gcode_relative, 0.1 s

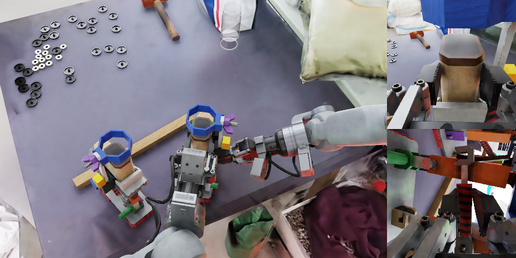R 537 -196 128, 33 88 -34, 4 35 94, 18. L 536 -163 261, 82 -55 -17, -56 -83 0, 42. Camera 107 52 1030, 50 -23 -84, -42 -91 0

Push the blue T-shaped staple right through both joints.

T1 G91 G1 X0.1 Y-0.6 Z-1.6 A-1.4 B-1.0 C-0.4 S2.4
T2 G91 G1 X0.0 Y0.0 Z0.0 A0.0 B0.0 C0.0 S28.5
